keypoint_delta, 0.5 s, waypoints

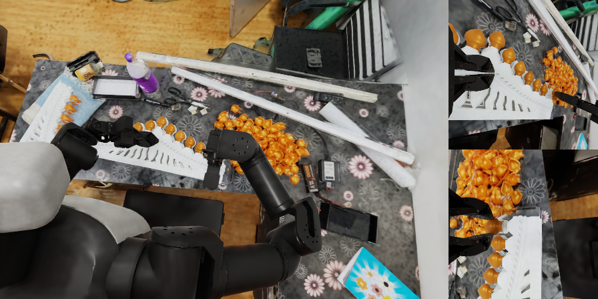R -17 932 225, 3 99 16, -98 0 20, 29. L -283 954 277, 65 76 7, 11 0 -99, 0. Camera 1019, -1 97 25, 100 1 0

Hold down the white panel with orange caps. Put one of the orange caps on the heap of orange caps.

R501488500489500504511500499 L497502500499502495498502504
